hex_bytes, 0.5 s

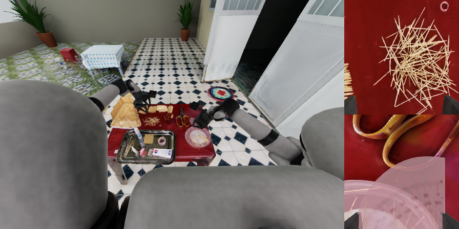R 147 513 418, -40 87 29, 61 1 79, 51. L -155 480 512, 37 93 -7, -16 -1 -99, 59. Base. Camera 580, 0 72 69, 100 0 0

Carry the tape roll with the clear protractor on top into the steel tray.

96D4DB8CB9A48055407B481C8278367DE7F8824555800800800
